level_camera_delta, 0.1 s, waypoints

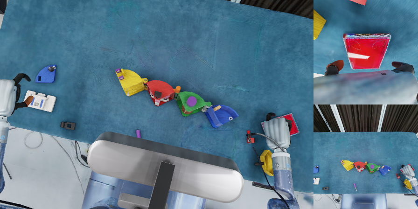R 464 1064 106, 54 82 20, -31 -3 95, 94, tips 0 78 134, -8 160 135, -13 79 74, -29 85 66, -47 88 59. L -406 878 214, 48 80 37, -3 -40 92, 46, tips -1 96 120, 14 138 136, 23 76 92, 36 81 76, 55 87 71. Camera 1103, 0 98 18, 100 0 0

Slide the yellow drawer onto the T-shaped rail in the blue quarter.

R497471479494505495508t500501499i500500500l500500500 L500500500500500500506t500501499i500499500m500500500
